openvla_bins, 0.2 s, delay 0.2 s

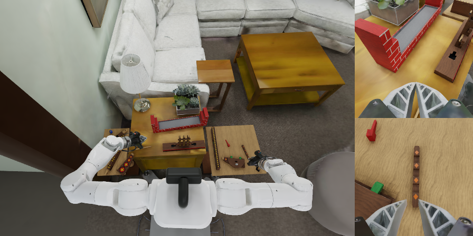R 540 302 1360, -14 1 99, 96 -26 13, 24. L -232 149 1344, 59 -6 81, 62 67 -40, 0. Camera 1389, -1 -50 -87

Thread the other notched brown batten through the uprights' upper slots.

128 128 128 128 128 128 56 128 128 128 128 128 128 0
